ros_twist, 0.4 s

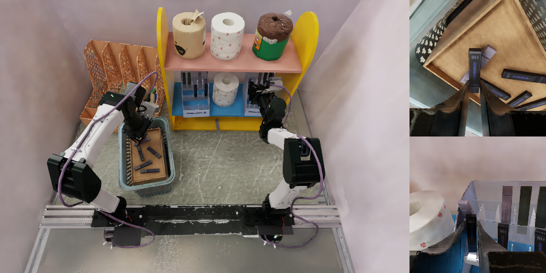R 497 -246 245, 96 23 18, 26 -95 -14, 13. L 261 224 181, 18 -10 -98, -51 -86 -1, 12. Camera -178 -8 951, 51 -3 -86, -1 -100 3

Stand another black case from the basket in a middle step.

right_twist: {linear: {x: 0.000, y: 0.000, z: -0.001}, angular: {x: 0.00, y: 0.00, z: 0.00}}
right_gripper: {position: 0.000}
left_twist: {linear: {x: -0.001, y: 0.001, z: 0.033}, angular: {x: -0.03, y: -0.11, z: 0.00}}
left_gripper: {position: 0.000}
